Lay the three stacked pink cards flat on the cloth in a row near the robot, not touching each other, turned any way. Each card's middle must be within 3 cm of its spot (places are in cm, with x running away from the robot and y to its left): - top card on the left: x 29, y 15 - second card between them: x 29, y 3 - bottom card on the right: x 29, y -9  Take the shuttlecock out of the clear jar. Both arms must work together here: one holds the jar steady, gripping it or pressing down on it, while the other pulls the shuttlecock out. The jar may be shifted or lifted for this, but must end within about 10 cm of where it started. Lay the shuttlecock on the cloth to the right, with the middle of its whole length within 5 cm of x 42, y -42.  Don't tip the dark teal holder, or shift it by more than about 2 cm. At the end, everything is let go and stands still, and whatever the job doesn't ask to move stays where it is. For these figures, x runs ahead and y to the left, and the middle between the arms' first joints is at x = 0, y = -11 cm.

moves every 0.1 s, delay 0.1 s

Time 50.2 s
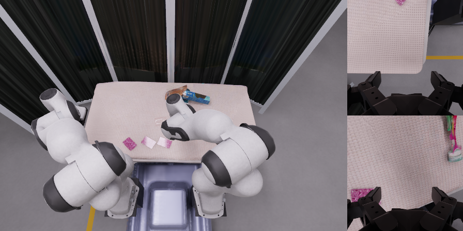C560 R517769378518598499592483466085e548635293 L373747367500600499501499400085e441638280

R504498500
R502499500
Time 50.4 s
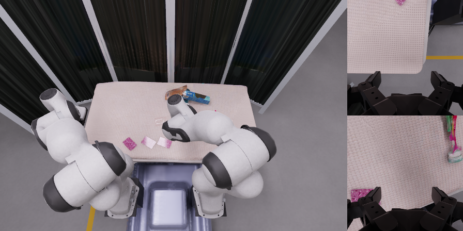C560 R518769378517598500592484466085e548636292 L373747367500600499501499400085e441638280

hold
hold
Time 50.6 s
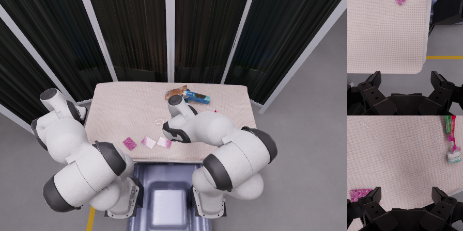C560 R518768377517598501593484466085e548636291 L373747367500600499501499400085e441638280

hold
hold
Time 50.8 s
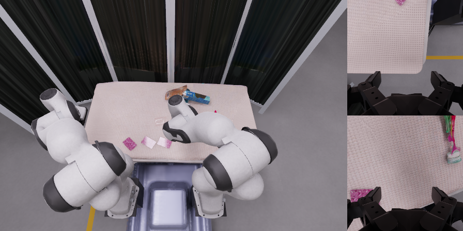C560 R518769377517598500593484466085e548636291 L373747367500600499501499400085e441638280

hold
hold
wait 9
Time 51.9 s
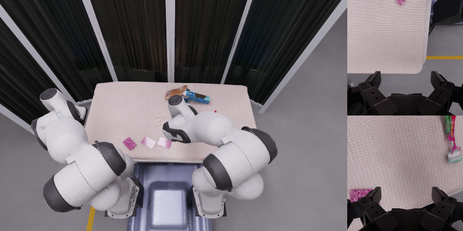C560 R518769377517598500593484466085e548636292 L373747367500600499501499400085e441638280

R499499501
hold
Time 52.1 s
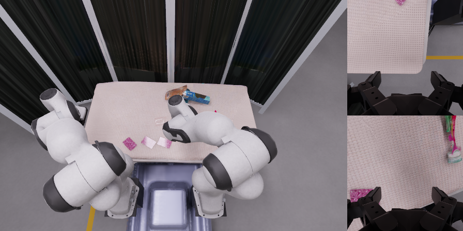C560 R518769377517598500593484466085e548636292 L373747367500600499501499400085e441638280

hold
hold
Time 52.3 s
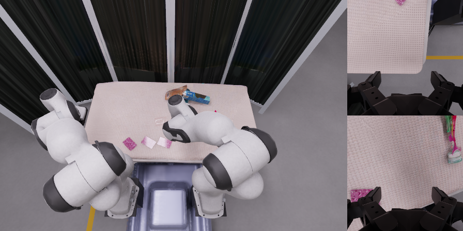C560 R518769378517599500593484466085e548636292 L373747367500600499501499400085e441638280

hold
hold
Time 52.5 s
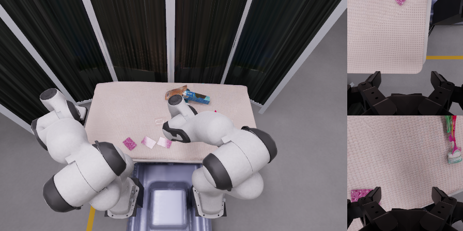C560 R518769378517599500593484466085e548636292 L373747367500600499501499400085e441638280

hold
hold
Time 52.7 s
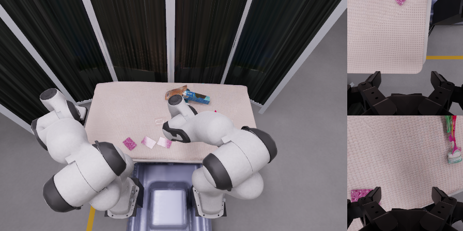C560 R518769378517599500593484466085e548636292 L373747367500600499501499400085e441638280

hold
hold
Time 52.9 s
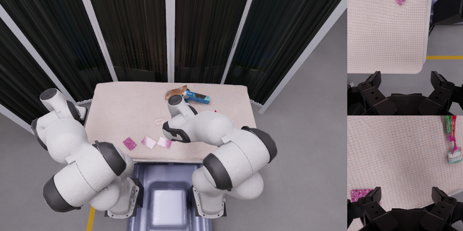C560 R518769378517599500593484466085e548636292 L373747367500600499501499400085e441638280

hold
hold
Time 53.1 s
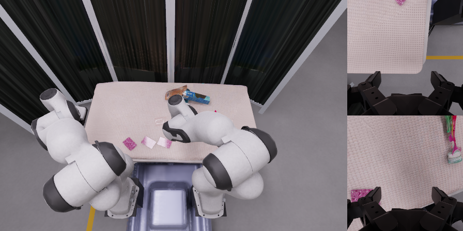C560 R518769378517599500593484466085e548636292 L373747367500600499501499400085e441638280

done
